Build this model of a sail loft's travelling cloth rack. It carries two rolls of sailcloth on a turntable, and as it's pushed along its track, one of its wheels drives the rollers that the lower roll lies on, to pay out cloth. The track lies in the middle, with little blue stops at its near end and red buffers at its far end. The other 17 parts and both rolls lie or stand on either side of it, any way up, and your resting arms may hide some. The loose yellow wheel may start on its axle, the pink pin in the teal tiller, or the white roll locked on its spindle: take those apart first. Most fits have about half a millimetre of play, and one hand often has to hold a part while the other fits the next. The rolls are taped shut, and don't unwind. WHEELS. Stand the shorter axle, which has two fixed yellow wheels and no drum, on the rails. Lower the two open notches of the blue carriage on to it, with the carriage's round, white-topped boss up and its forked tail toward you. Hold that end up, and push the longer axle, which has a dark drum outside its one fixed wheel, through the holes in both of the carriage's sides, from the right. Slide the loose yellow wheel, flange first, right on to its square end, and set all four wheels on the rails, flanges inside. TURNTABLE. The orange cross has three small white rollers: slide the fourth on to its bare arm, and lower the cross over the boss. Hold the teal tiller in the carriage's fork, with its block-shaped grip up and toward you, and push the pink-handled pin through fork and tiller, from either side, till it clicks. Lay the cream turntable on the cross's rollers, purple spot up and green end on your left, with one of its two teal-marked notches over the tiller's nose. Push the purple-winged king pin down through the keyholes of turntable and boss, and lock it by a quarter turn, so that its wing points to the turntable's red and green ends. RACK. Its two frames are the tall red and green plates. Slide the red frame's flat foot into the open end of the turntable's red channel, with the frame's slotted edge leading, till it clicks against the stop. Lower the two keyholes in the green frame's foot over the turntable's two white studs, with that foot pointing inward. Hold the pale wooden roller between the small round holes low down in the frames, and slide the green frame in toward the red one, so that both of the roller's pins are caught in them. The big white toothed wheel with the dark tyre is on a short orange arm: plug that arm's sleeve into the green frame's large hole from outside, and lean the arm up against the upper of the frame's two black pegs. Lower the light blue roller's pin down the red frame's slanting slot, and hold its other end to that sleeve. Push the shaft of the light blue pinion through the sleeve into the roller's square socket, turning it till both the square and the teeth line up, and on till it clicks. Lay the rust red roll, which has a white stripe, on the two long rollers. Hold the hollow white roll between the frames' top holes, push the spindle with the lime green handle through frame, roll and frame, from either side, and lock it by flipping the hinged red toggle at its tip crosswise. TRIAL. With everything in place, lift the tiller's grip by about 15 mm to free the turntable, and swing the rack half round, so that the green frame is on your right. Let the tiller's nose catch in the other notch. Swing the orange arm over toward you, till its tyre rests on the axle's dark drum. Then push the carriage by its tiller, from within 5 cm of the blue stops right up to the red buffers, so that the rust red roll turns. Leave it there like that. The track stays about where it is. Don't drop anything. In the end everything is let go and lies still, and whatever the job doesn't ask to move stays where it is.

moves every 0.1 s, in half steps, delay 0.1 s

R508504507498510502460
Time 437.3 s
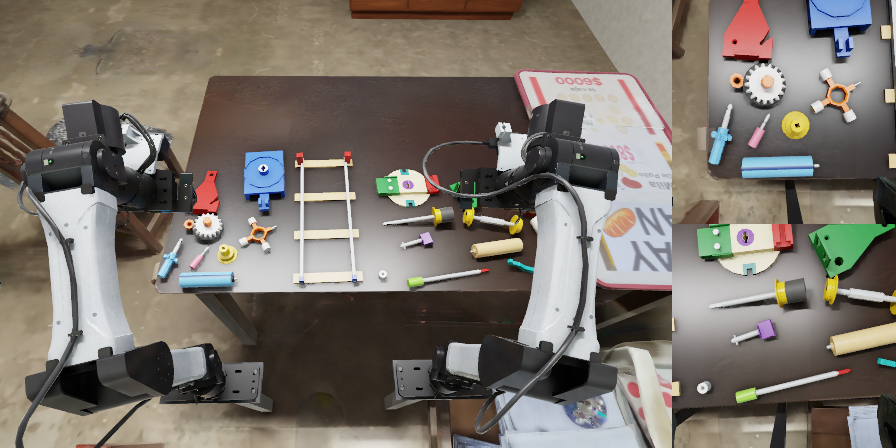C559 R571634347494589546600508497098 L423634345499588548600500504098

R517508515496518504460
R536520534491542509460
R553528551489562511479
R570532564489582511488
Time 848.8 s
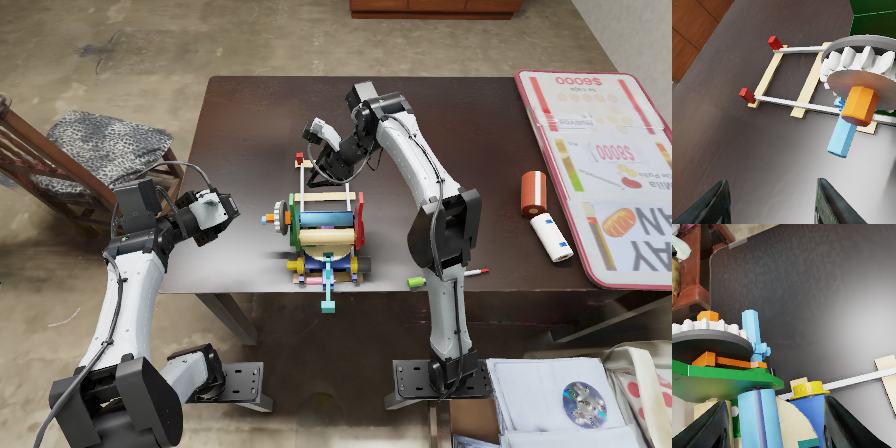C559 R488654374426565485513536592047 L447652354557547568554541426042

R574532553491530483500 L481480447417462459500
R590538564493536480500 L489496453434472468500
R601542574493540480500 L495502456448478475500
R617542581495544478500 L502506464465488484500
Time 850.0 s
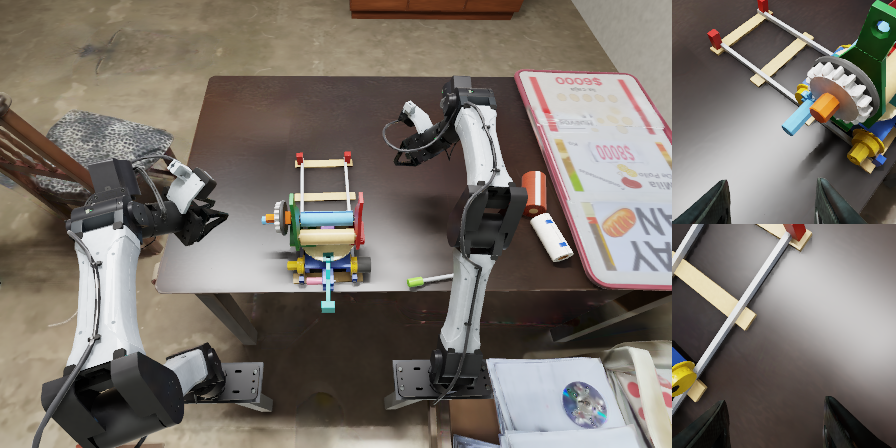C559 R549670401450584520576531557047 L444648348555561557572500431042

R663530544503550478500
R665530536503550478500
R666530529502550476500
R668528519502550476500
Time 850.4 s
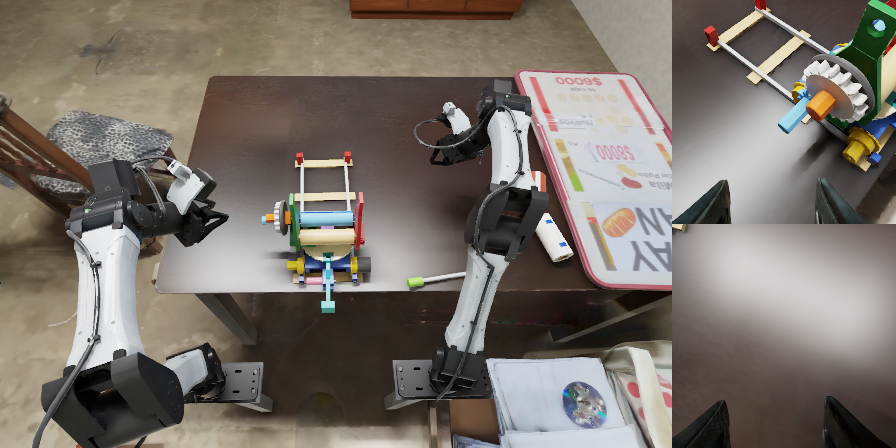C559 R575674404464589529590525535047 L444648347555562556572499431042

R669524513502552476500
R669522505502552476500
R670520499500552476500
R670520489502552476500
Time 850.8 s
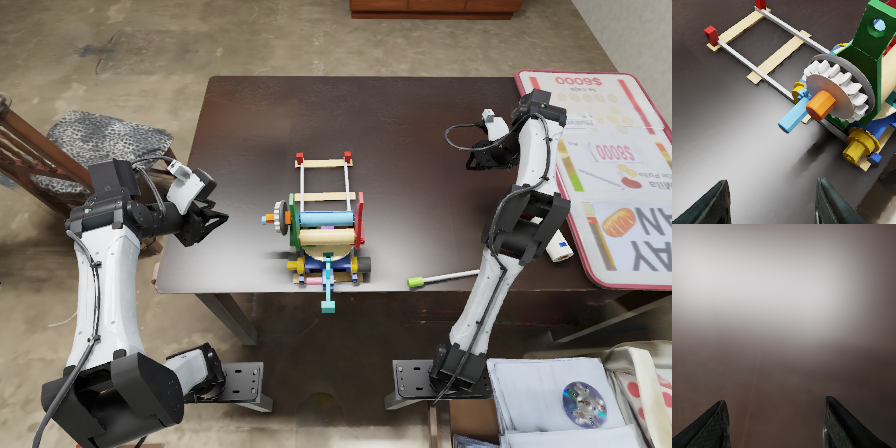C559 R601678401480592533598517511047 L444648347555562556572499431042

R669520483502552476500
R661528478504550476500
R655540476507546478500
R633552481511540479500
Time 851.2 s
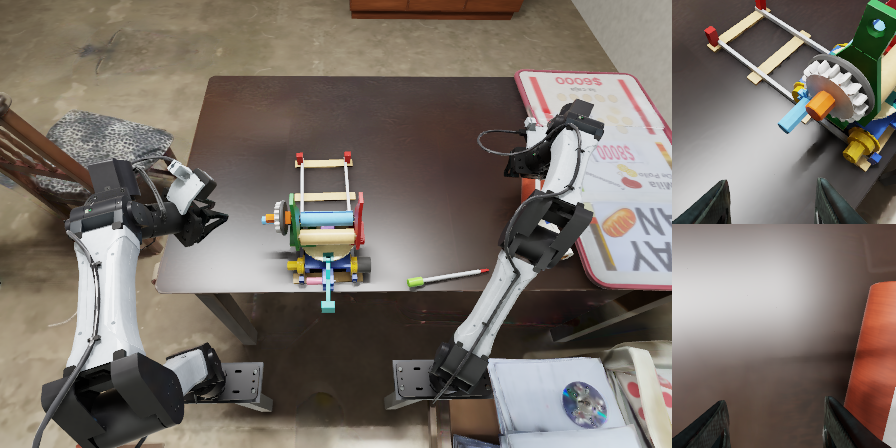C559 R625682395497594535599509486047 L444648347555562556572499431042

R615546487515534479500
R588524498519526479500
R567492512523518477500
R543474519521512479500
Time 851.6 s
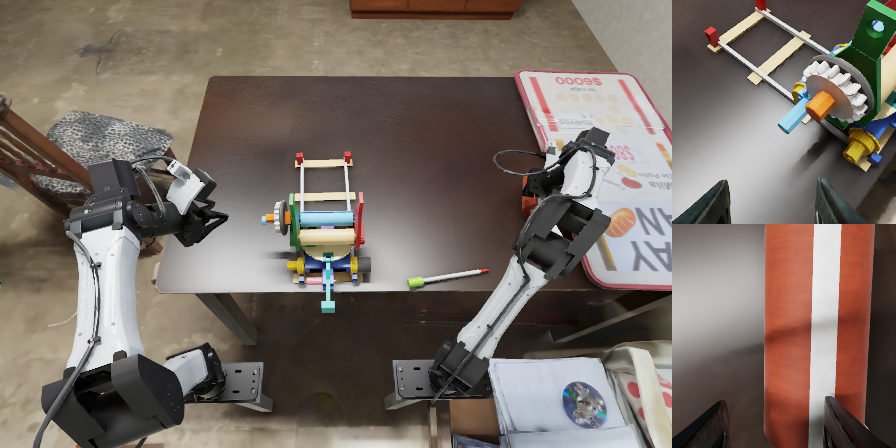C559 R639692390505593536596505472047 L444648347555561557572499431042

R525474518515508485500
R515472519513506487500
R511472515511504489500
R509472515511504489500
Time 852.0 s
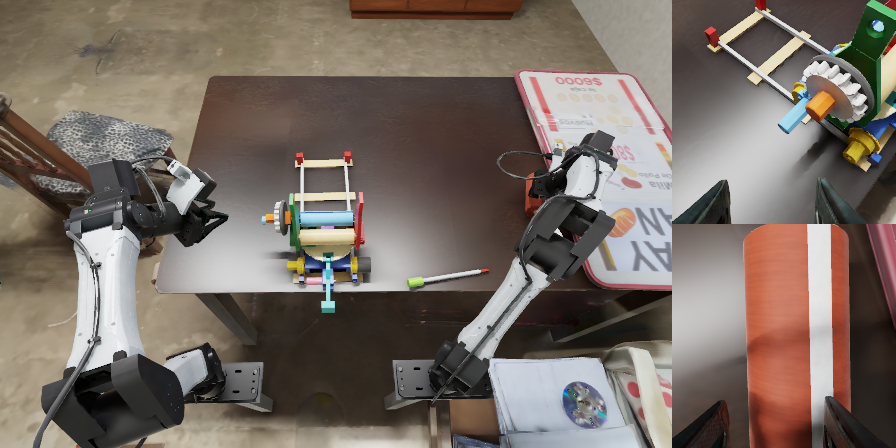C559 R642693390508592538596503471047 L444648347555561557572499431042

R509472513509504489500
R507472512509504491500
R505472512507502492500
R503474510506500494500
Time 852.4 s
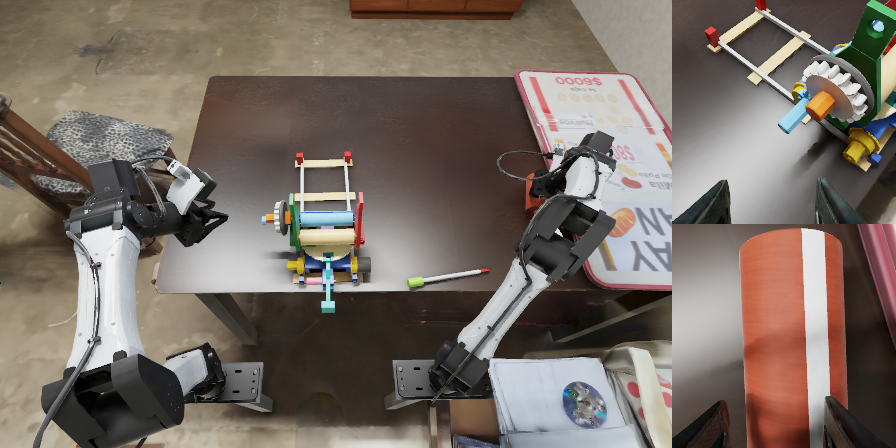C559 R642692391511591540595502469047 L444648347555561557572499431042

R503480508504500496500
R500490504
R502496502
R502496502
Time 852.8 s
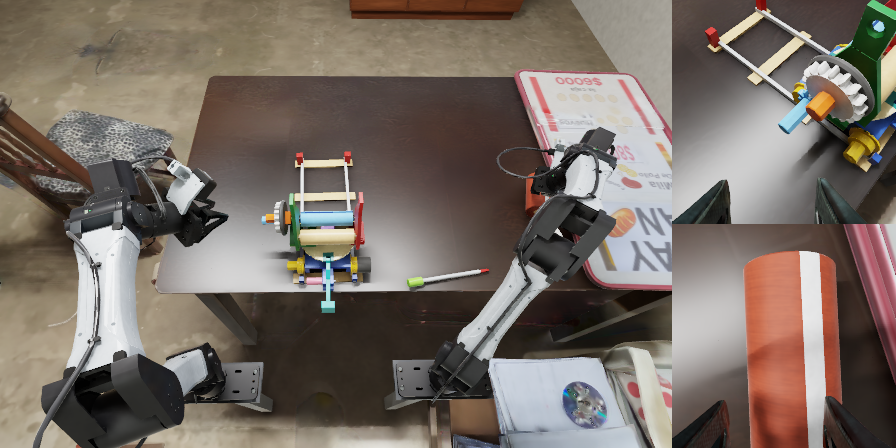C559 R643689392513590541595501469047 L444648347555561557572500431042

R502496502
R502496502
R502496502
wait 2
R498506496
R498508496
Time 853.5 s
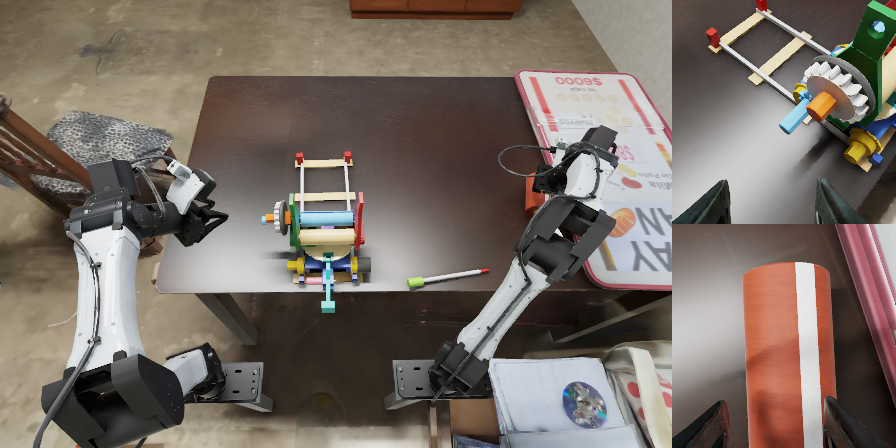C559 R643688393513590542595500469047 L444648347555561557572500431042

R498508496
R504504494500500500537
R507502492504500498537
R511500491504502496520
R511500491506502494500
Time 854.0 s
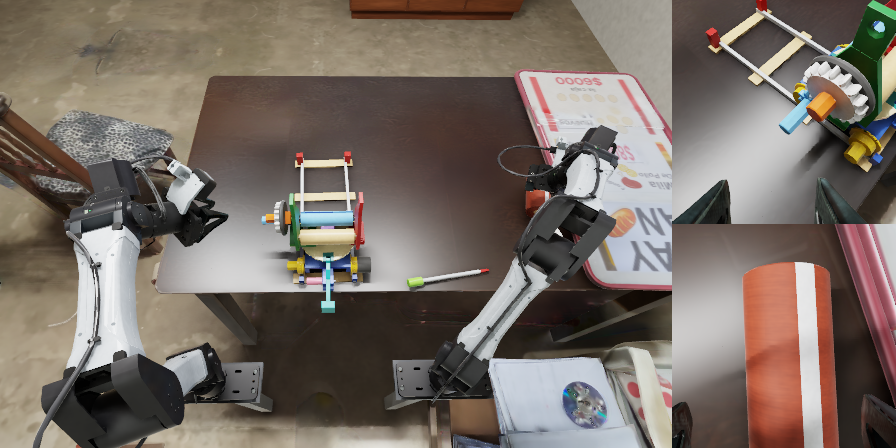C559 R643689392513590542595501469083 L444648347555561557572500431042

R515496491507502492500
R516492493508500494500
R518490495508500494500
R518490497506500494500
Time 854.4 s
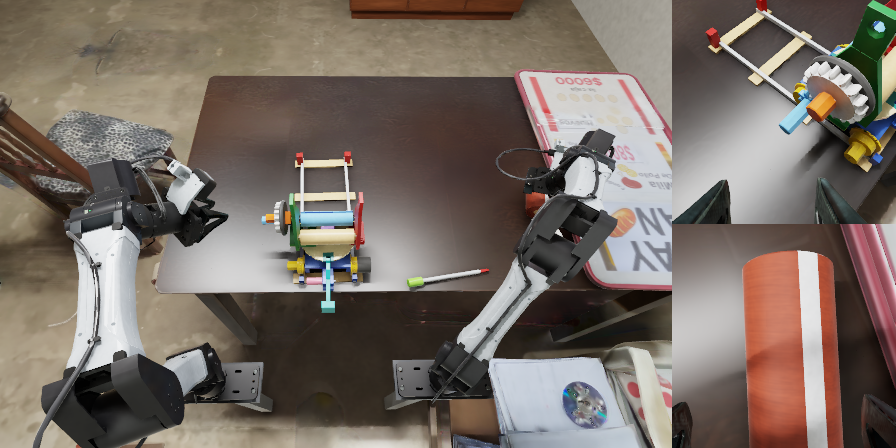C559 R643689392514589543595500469083 L444648347555561557572500431042

R514492495504500494500
R512494495
R510494495
R510494495
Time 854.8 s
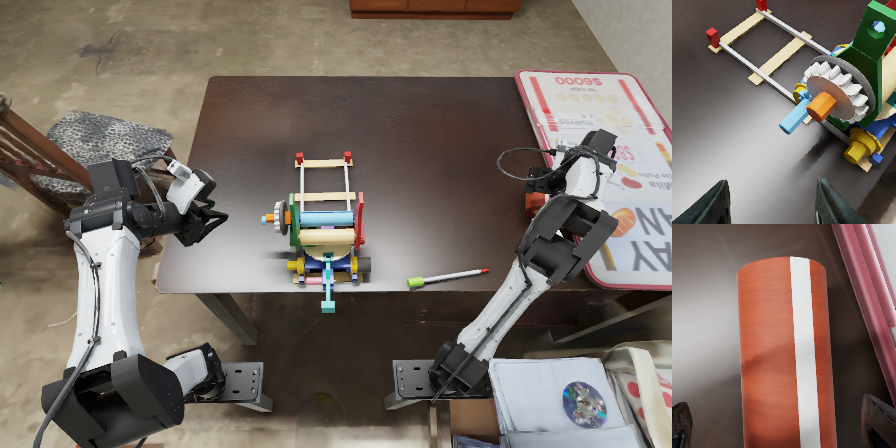C559 R644689392515588544595500469083 L444648347555561557572500431042

R508496497
R506498500
hold
R498504498
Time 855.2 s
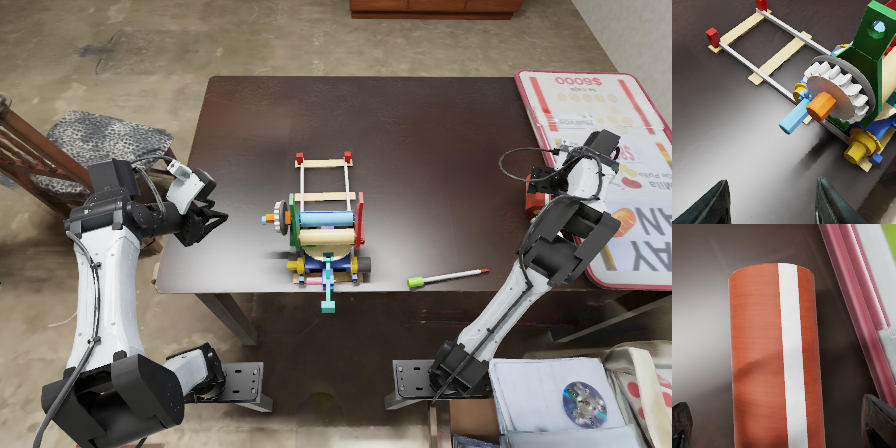C559 R645688392517588545595498469083 L444648347555561557572500431042

R498504498
hold
hold
hold
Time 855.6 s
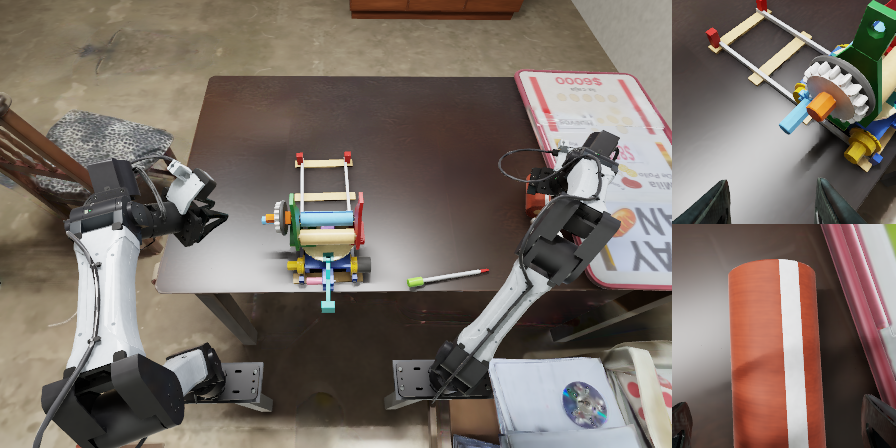C559 R645689391516588545595498469083 L444648347555561557572500431042

R498512506498500502500
R501524512496500504500
R505538518492500506500
R507548522491500509500
R505568518487500511500
R494590506481500515500
R490592499479500517500
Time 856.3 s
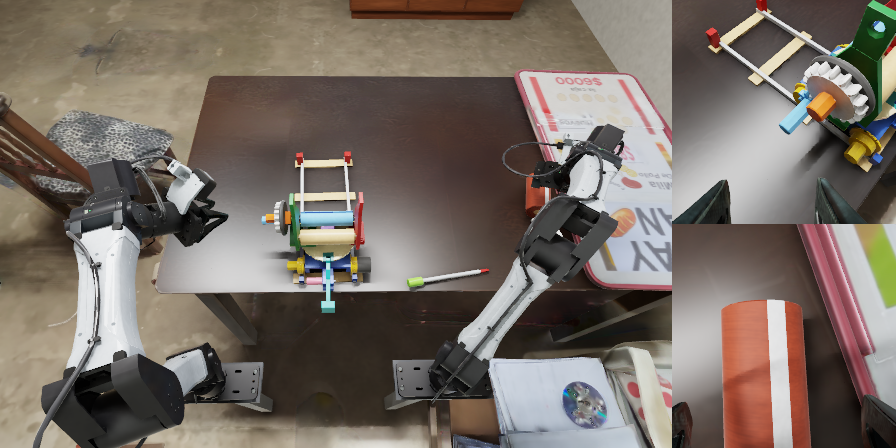C559 R648688395518587546595497469083 L444648347555561557572500431042

R490580499481500515500
R490570499483500513500
R490562497487500513500
R490564499485500513500
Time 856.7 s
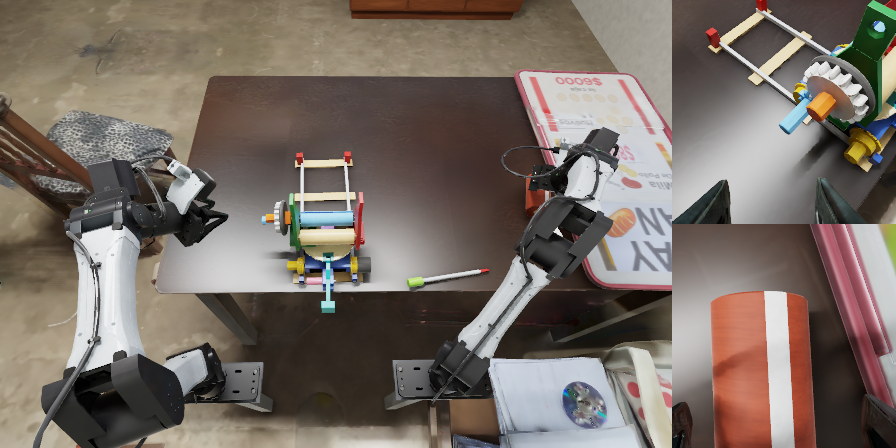C559 R649692396516588544595498469083 L444648347555561557572500431042

R488570499485500513500
R488570499485500513500
R486570493485500513500
R486562493487500513500
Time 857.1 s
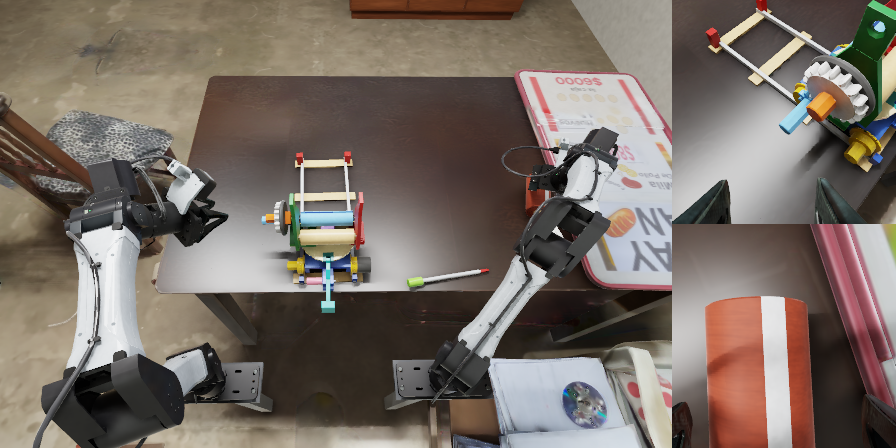C559 R649694397515589542595499469083 L444648347555561557572500431042

R486556495487500511500
R486554497489500511500
R486554497489500511500
R486556493489500511500
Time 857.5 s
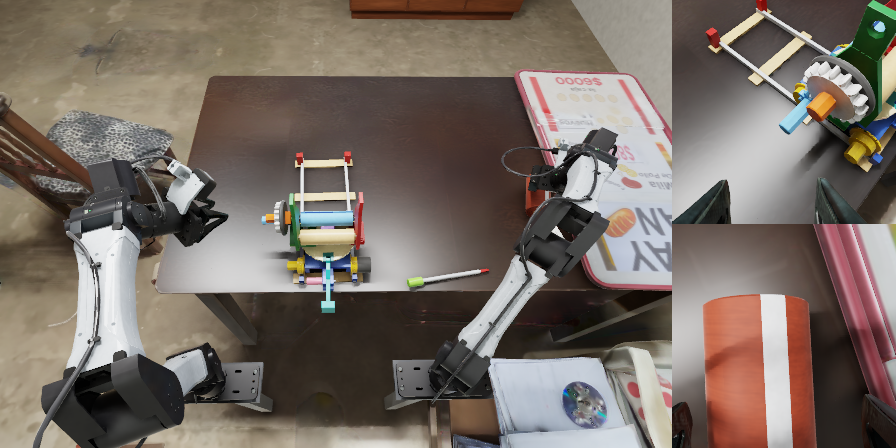C559 R649695397514590541595499469083 L444648347555561557572500431042

R486542495491500509500
R490520499494500504500
R496498504
R500490506
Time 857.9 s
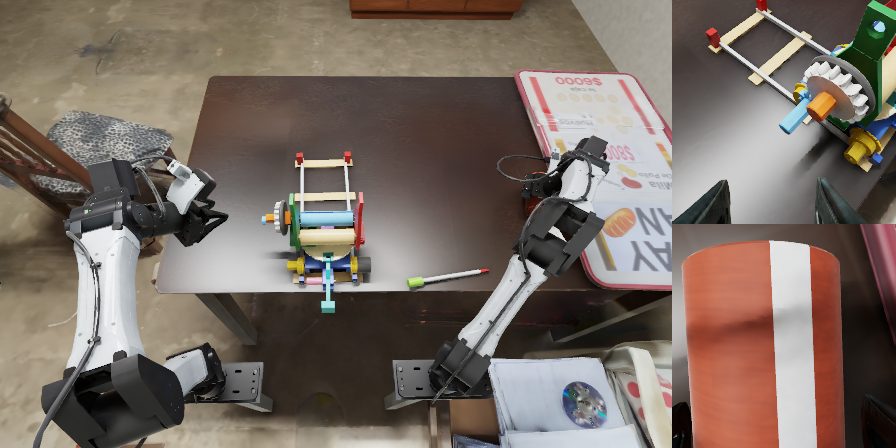C559 R647702396510593536595502469083 L444648347555561557572500431042

R502492502
hold
hold
R502500498500502500460 L497496510498494496540
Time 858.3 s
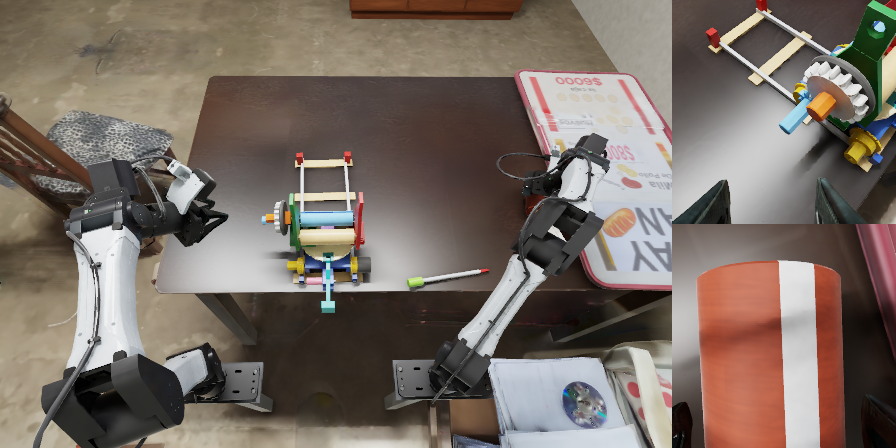C559 R647701396511592537595501469083 L444648347555561557572500431042

R502500498500502500460 L493490520495486492540
R502500498500502500460 L481472551489468479535
R500500498502500500460 L469456578486452469515
R500500498500500500460 L459438603485440459508
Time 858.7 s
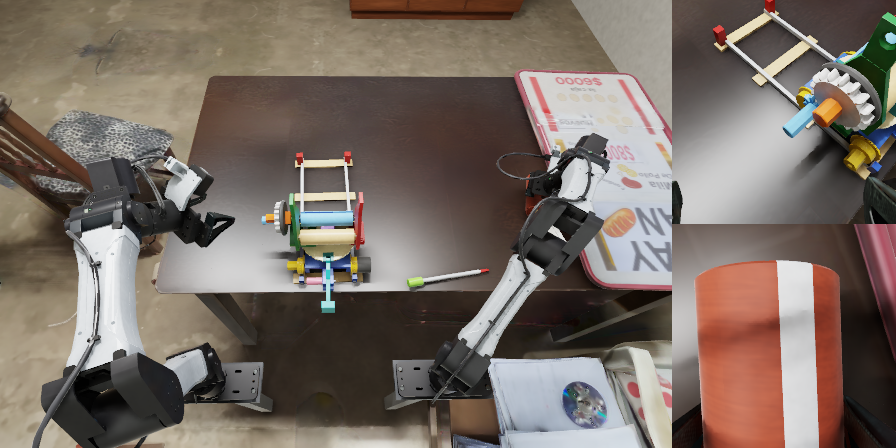C559 R647701396511592537595502469062 L442646352553561560579491439096

R500500498500500500460 L455426613485432453500
R500484500504500498490 L453420615486430445500
R500466500506498496490 L455416615488428439500
R496440502512498493490 L457416615492430434500
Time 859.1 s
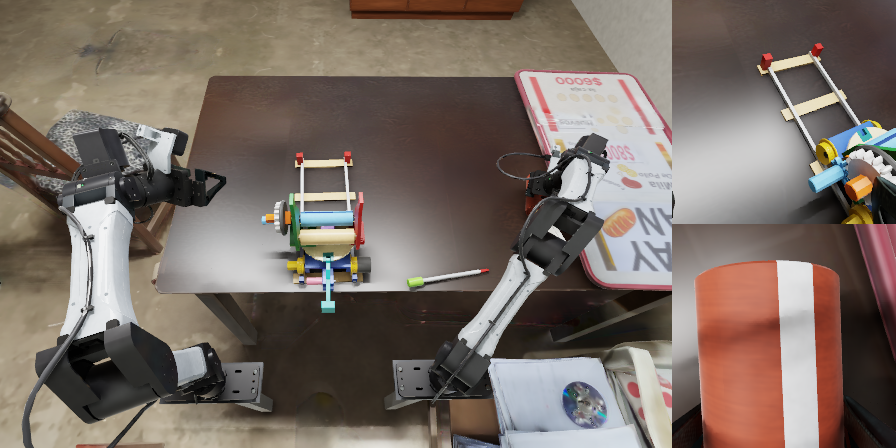C559 R647701396511592537595501469062 L434637367544555571589466470096

R494412504515498491490 L459412615494432430500
R480396525523498490490 L461406613497436426500
R469382548532498492490 L463402613501438424500
R437378580540496499490 L469404608503444420500
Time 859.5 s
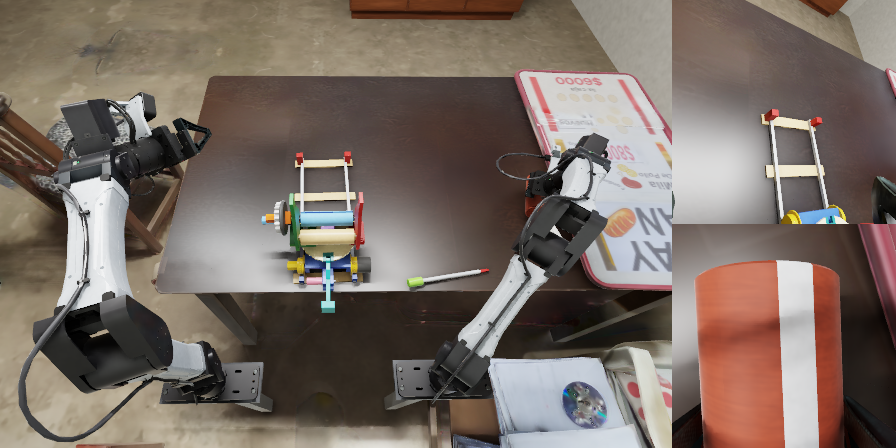C559 R645696395511592539595502468062 L427627382536545582577437501096

R409382606545494507490 L475404606505450418500
R381388618547492515490 L506432598501472418500
R367388619550492523490 L538456590501492420500
R363378613550492527490 L581494573495518424500
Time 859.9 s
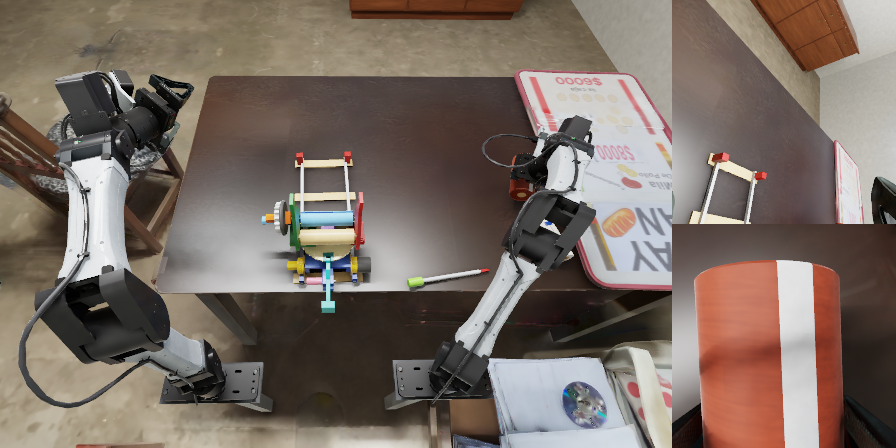C559 R628690409504587549595512471062 L425619395534534588546413516096

R364368605552492529490 L612516557493540428500
R362360595550492531490 L619528536492550438500
R358354591550490533490 L613538519489552447500
R349354582546488535490 L587528508491542460500
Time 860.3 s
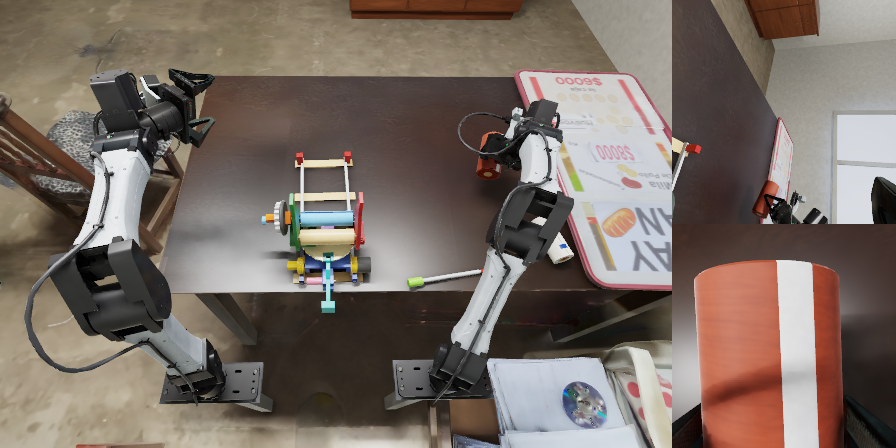C559 R607683421490579560592530476062 L440625402558525578518403518096

R344354574546486537490 L566514504496534472500
R340350564544484537490 L542502503501522484500
R339342556545482539490 L528500504503516490500
R337340545541480541490 L522504507504512494500
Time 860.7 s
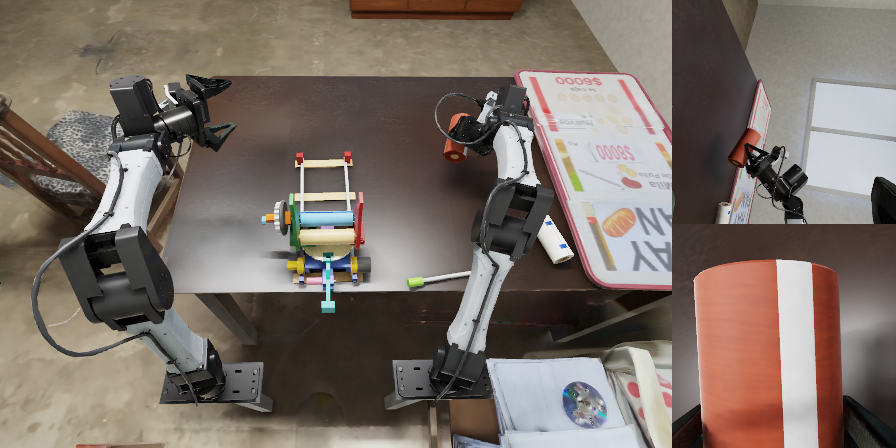C559 R582675430474570567586548484062 L446626401568520571509402519096

R336344535537478542490 L518508507502508496500
R335346523533478544490 L516512507502508498500
R333340515533476544490 L517514509500508498500
R332328505533474544490 L514512507500506498500
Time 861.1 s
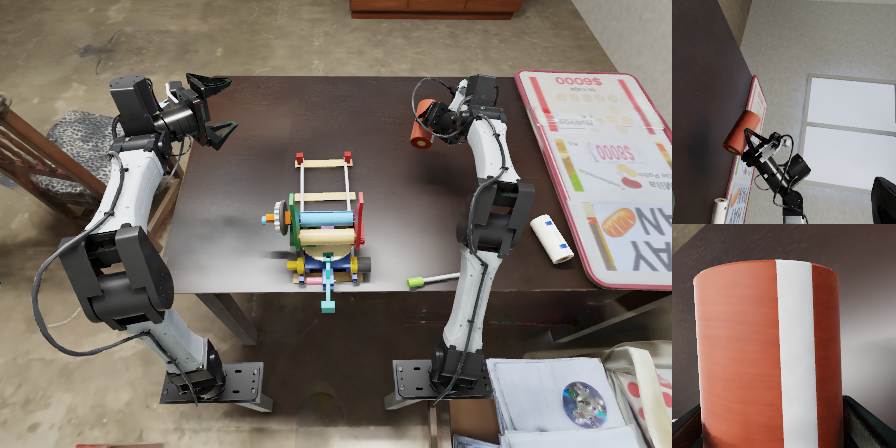C559 R557668433456561566576564491062 L447626402570519569508402518096

R331320497535472544490 L508508505
R335318485533470546490
R336316476531470546490 L500496500
R339320462527468546490
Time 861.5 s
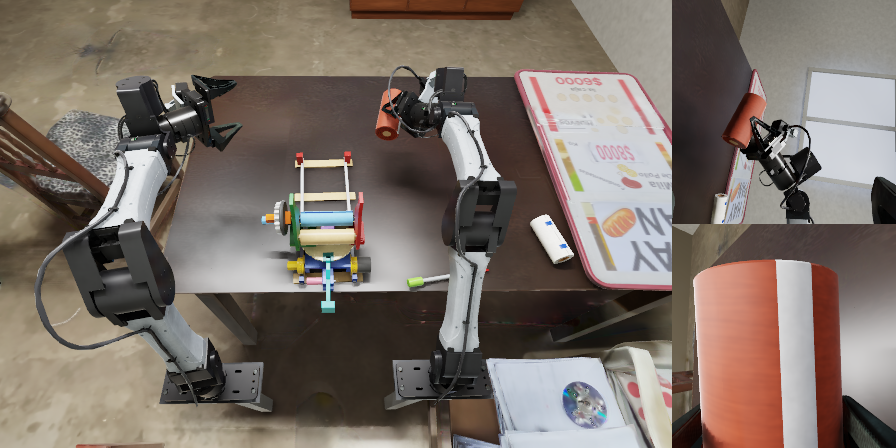C559 R532658432438549561562578499062 L448627402571518568508402518096

R339324452523466545490
R342328440519464545490
R345328430517462545490
R349328424515462547490
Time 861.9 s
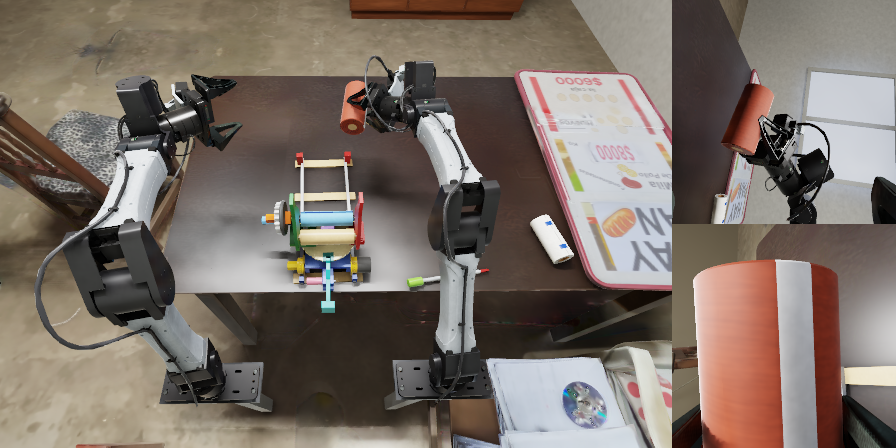C559 R507650425423539550546589502062 L448627402571518568508402518096

R352324417515464549490
R353336421510468556490
R353354423502472560490
R355384419488472565490
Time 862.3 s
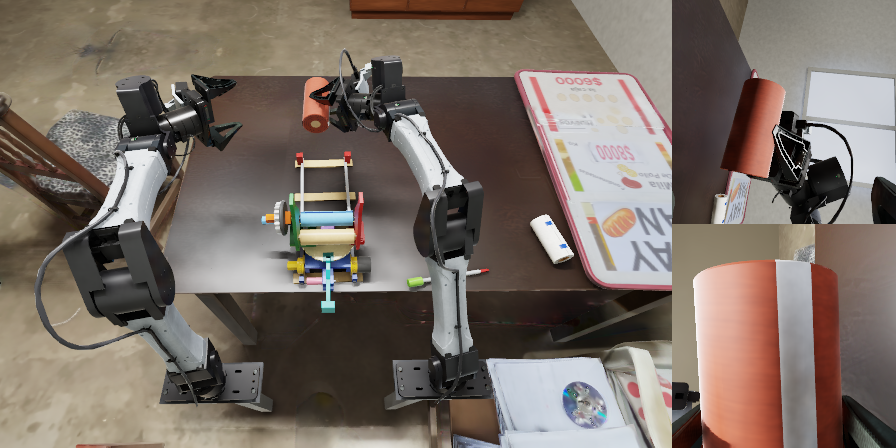C559 R483639416411524538526597500061 L448627402571518568508402518096

R358406417478472570490
R382412417478474564490
R405402418484474559490
R440394436497480550490
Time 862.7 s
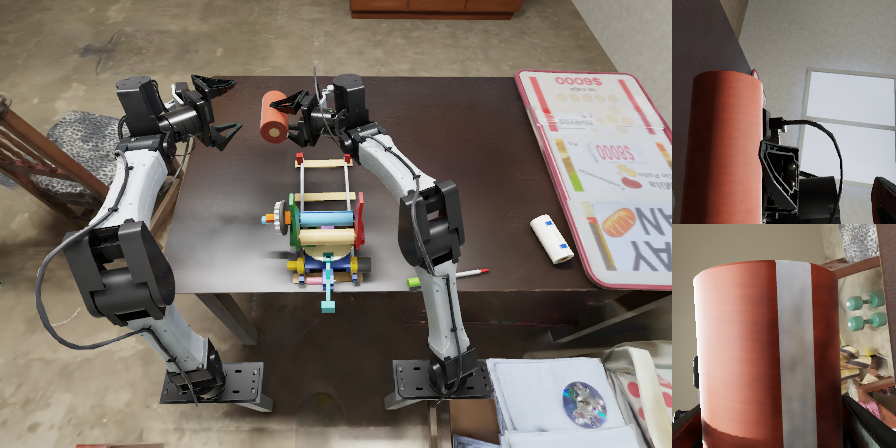C559 R461641404404508526502597478062 L448627402571518568508402518096

R465396448505484540490
R486406465512488529490
R498414474517492521490
R503424478521494517490
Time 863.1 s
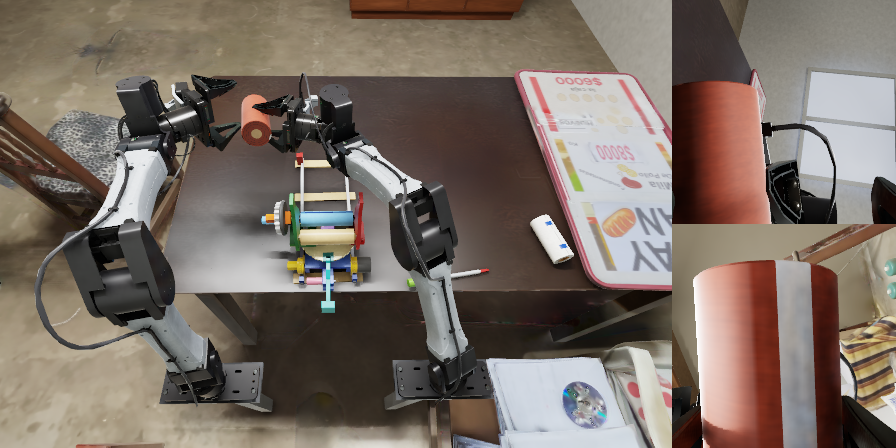C559 R456637400403497523491595471062 L448627402571518568508402518096

R505432480521494513490
R505434482521494511490
R507434482521494511490
R505438482521494509490
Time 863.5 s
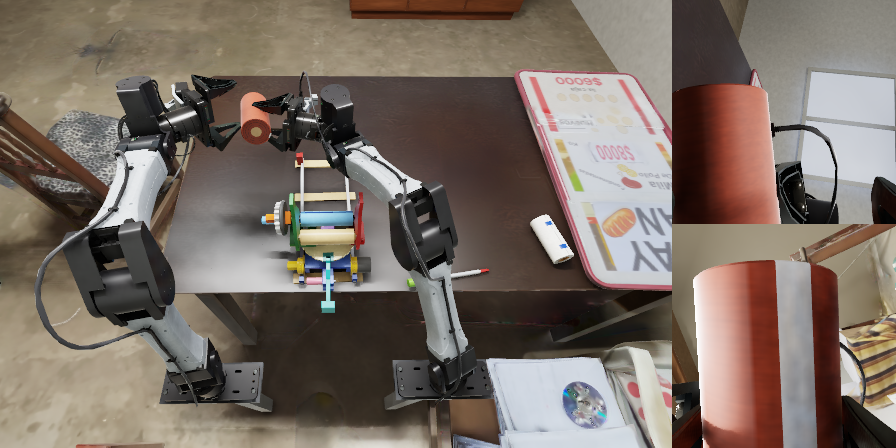C559 R455635400402495521489595472062 L448627402571518568508402518096

R505442484517496509490
R503452488514498505490
R503466492508500503490
R502484500
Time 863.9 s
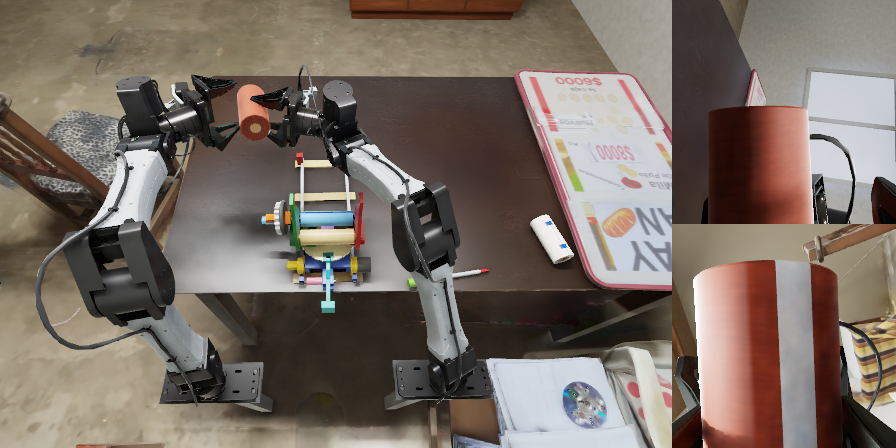C559 R456628398402490519486597479062 L448627402571518568508402518096

R500500504
R498506506
R498506504
R498506504
R498506506
R498508506
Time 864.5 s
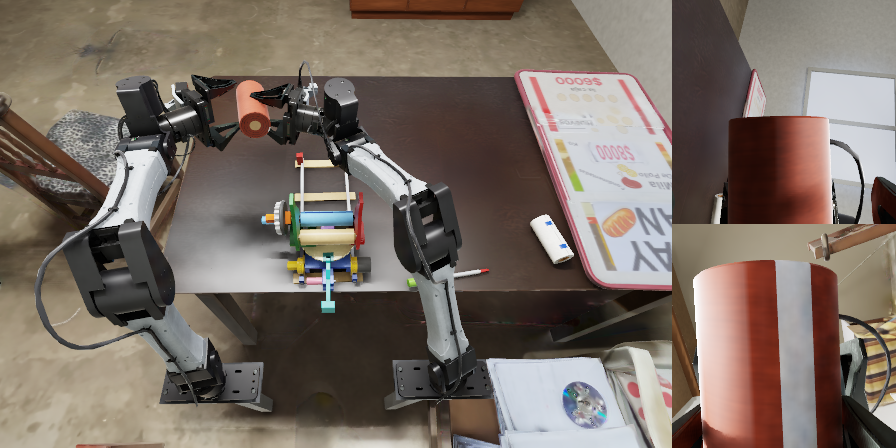C559 R456627397402489519486597480062 L448627402571518568508402518096

R498510504
R498516504
R498516504
R498516504
R498516504 L508494505500500502500
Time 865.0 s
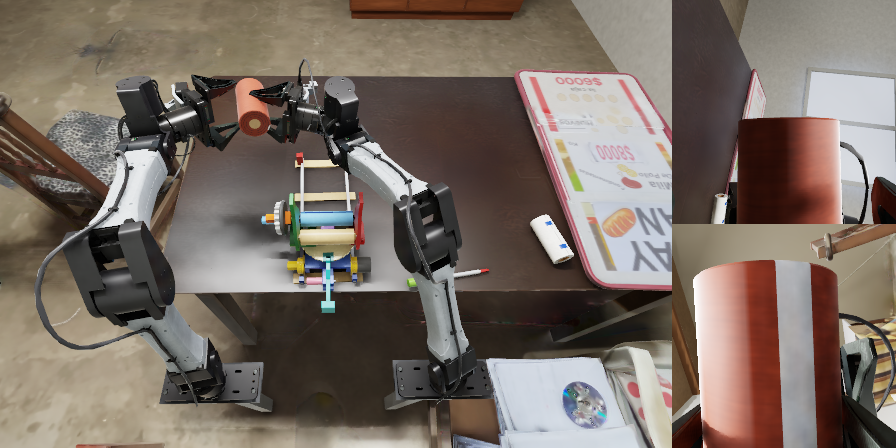C559 R456626397402489519485597481062 L448627402571518568508402518096

R498516504 L519490513502502504500
R498514504 L525490520502502506500
R498512502 L528488526504502506500
R498512502 L516490527504500506500
